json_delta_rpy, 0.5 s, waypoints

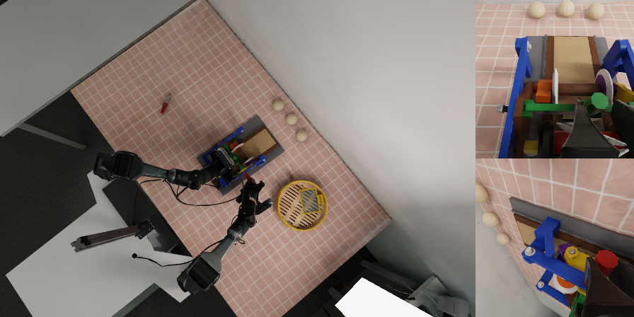R 441 -146 93, 47 45 -76, -86 5 -50, 18. L 441 -26 117, 77 -4 -64, -5 -100 0, 31. Camera 341 -178 1400, 9 11 -99, 78 -63 0

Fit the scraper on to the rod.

{"right": {"position": {"x": -0.3, "y": 5.5, "z": -0.9}, "rotation": {"roll": -0.1, "pitch": 0.2, "yaw": -0.4}, "grip": 0.00}, "left": {"position": {"x": 0.0, "y": 0.0, "z": -0.1}}}
